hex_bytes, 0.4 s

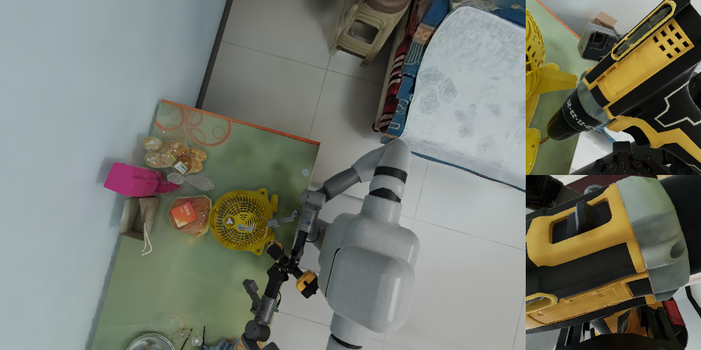R 98 1165 -261, -30 -2 -95, 30 95 -12, 46. L 68 1224 -239, 35 24 91, 67 -74 -6, 0. Camera 1396, 0 100 6, 100 0 0

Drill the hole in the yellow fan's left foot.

8BF4C66F192D8C7803FDAB258CC6B97E969E83BFFF
